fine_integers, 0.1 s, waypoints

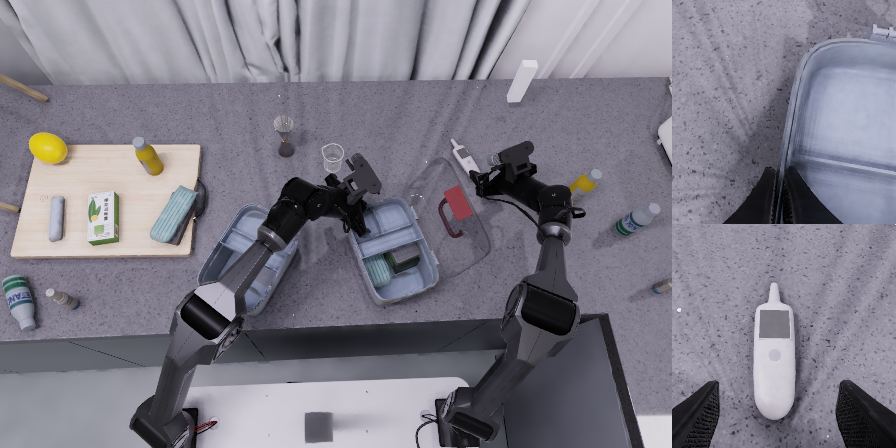R 519 -399 58, 70 31 -64, 40 -92 0, 62. L 417 -108 89, 27 -53 -80, -89 -45 0, 5. Camera -1 0 1013, 38 -5 -92, -4 -100 4
51886,-39898,5844,-26456,-5585,-12308,6240,41698,-10810,8879,23016,-14201,7668,456

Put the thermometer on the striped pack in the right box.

53944,-38656,1763,-26345,-5717,-12284,6288,41700,-10807,8880,23017,-14199,7669,0
